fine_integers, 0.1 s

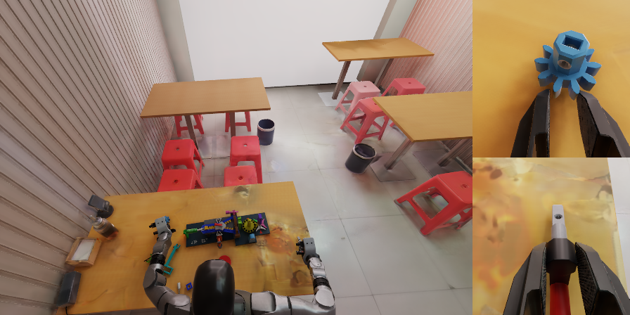R 251 -380 39, 76 0 -65, 1 -100 2, 20. L 419 327 28, 76 28 -59, 33 -94 -2, 19. Camera -74 -67 1085, 67 -2 -74, -6 -100 -3
25051,-37977,3925,28483,288,13006,2050,41929,32681,2780,-26198,-4385,-13335,1916

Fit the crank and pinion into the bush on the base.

25636,-37736,6036,28402,57,13446,652,41531,32571,4601,-26203,-4594,-13391,600
